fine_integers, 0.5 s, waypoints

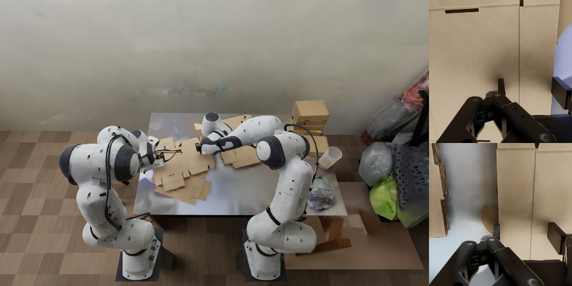R 533 -3 30, -3 11 -99, -30 95 11, 61. L 434 287 28, 2 -10 -99, -30 95 -10, 60. Camera -142 -31 1247, 52 -2 -86, 0 -100 2
53284,-304,2963,4769,-30911,-1771,6079,43440,28720,2848,-4703,30992,-1633,5981

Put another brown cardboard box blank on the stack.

57368,2908,2345,9911,-29384,-1638,5990,39045,26184,2532,-9824,29483,-1528,5990
